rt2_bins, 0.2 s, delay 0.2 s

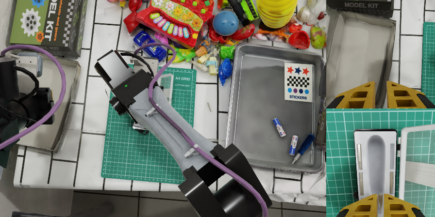R 338 51 40, 23 -5 -97, 1 -100 5, 2. L 291 259 174, 48 5 -88, 10 -100 -1, 7. Camera 143 -13 849, 21 2 -98, 10 -99 0

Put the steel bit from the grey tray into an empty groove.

0 127 128 127 127 128 128 255 128 128 128 128 128 128 235
